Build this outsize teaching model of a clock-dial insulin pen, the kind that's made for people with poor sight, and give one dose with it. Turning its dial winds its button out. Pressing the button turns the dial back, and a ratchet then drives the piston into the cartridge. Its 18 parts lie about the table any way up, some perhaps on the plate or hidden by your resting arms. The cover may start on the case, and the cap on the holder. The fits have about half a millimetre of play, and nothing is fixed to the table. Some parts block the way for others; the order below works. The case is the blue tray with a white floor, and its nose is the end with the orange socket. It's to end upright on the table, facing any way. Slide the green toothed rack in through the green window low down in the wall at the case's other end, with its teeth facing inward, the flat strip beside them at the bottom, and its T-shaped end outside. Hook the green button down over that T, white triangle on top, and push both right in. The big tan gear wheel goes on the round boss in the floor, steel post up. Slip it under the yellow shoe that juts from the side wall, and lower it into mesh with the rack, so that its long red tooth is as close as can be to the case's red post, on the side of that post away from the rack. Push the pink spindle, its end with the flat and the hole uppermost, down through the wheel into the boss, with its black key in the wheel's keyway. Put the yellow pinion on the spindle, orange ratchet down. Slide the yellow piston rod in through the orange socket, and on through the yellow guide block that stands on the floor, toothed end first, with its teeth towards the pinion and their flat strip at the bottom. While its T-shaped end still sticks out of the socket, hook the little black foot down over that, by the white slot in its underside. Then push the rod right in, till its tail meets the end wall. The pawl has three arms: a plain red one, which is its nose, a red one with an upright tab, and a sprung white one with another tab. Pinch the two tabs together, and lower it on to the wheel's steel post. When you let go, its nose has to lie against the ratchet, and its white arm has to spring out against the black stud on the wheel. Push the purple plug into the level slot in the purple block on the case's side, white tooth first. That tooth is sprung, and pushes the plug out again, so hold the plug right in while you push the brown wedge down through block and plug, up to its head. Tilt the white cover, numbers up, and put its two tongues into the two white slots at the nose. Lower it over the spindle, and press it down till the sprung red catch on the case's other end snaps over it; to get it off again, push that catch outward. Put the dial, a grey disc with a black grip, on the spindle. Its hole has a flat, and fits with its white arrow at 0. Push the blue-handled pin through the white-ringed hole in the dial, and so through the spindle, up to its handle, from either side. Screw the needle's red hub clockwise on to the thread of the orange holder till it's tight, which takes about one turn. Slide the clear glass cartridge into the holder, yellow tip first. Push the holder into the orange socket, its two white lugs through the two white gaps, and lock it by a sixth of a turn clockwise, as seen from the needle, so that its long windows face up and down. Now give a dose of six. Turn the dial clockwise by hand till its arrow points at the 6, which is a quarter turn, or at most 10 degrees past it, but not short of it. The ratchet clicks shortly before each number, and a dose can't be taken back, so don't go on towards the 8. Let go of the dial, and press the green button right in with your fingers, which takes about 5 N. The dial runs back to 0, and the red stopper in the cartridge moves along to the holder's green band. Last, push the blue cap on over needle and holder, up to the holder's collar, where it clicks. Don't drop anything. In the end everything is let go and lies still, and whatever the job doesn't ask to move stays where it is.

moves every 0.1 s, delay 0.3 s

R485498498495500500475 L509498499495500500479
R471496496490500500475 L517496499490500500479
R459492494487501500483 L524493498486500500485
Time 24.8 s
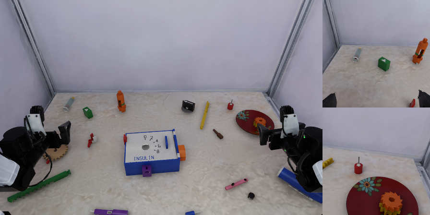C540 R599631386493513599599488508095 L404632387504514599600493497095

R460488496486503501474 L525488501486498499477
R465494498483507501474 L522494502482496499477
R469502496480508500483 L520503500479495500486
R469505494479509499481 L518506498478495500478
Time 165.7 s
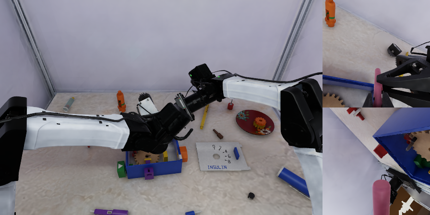C540 R501624384412545483546566441011 L499619378505544590588456517010

L500498500
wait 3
R500500500501500500516
R500500500501500500516
R500501500501500500513
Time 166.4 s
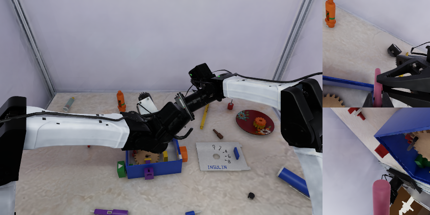C540 R501623384412545483546566441011 L498619378505544590588456517010

L499502499
R501501498 L498503499
R501502498 L498503499
R501502498 L498503499
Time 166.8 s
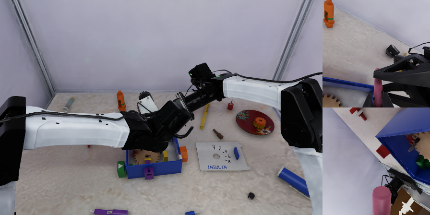C540 R500623384412545484545567442026 L499618378505544590588455517010

R501501498 L498503499
R511497500 L498503499
R520492503 L498503499
R530487504 L498503499
R538480506 L498503499
R545482508502499496500 L498503499
R549485508505498492500 L497502500
R550490507507497489500 L497501500
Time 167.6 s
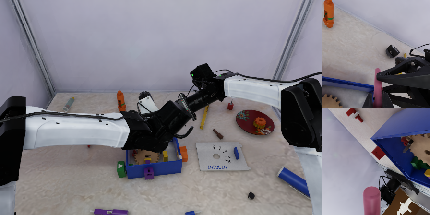C540 R504624385413547483547566441026 L499618378506544590587454517010

R537496502505497490500 L497501500
R539505502504497488508 L495502498496500503500
R541510503504497486508 L493502497492502505500
R548513507506497484506 L491501496488504506500
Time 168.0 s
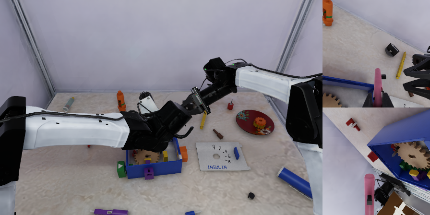C540 R516622389416553486551566445026 L500618378506544589587454517010

R540513507504498487500 L496497497489504503500
R543517507503499486505 L497491498488504501500
R543517507503498485500 L498489497487505501500
R548518509504498483500 L497490495485506501500
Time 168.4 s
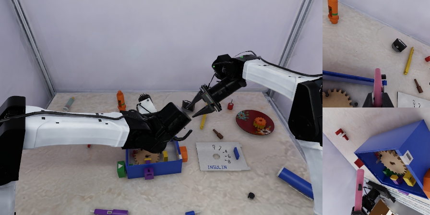C540 R527622391423563488559564451034 L497621377504551586591462518010

R539513508503498487500 L498491496488505501500
R542514507503498486500 L497493495487506501500
R543515507503498485500 L496493494486506502500
R549516508504498483500 L496492494484507502500
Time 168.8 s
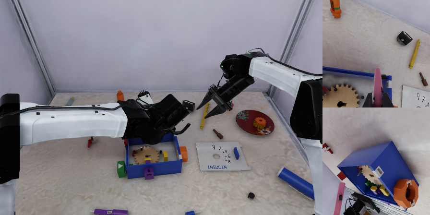C540 R538626394432572491567558455038 L495621376504560580592467520010

R541513507503499487500 L498492496487506502500
R543513507503499486508 L498496494486506503500
R544514508504498485508 L497501492485508505500
R549516509505497483505 L496504492483509506500
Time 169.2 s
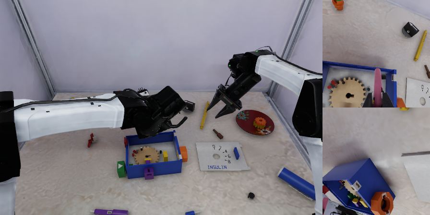C540 R548630397441581495575552459038 L493620375505569572594472521010

R541513507503498487500 L498508494485508506500
R543513507503499486500 L497513494484508507500
R544515506503498485500 L498516492483508507500
R549517508504498483500 L497516492482509507500
